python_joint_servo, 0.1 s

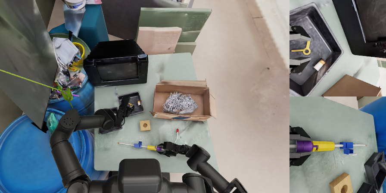R joints 19 -55 23 -125 -5 21 42, 235 -131 20, 9 70 -71, 99 -14 0, 26. L joints 95 145 52 -95 105 -5 33, 531 87 45, 65 -28 -71, -39 -92 0, 39. Camera 76 -7 1314, 38 -1 -92, 2 -100 2
right.servo_j([0.334, -0.956, 0.401, -2.185, -0.083, 0.368, 0.730])
right.gripper.move(0.026)
left.servo_j([1.660, 2.531, 0.910, -1.655, 1.827, -0.095, 0.572])
left.gripper.move(0.039)

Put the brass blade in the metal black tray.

right.gripper.move(0.000)
left.servo_j([1.659, 2.531, 0.910, -1.654, 1.827, -0.093, 0.569])
left.gripper.move(0.043)
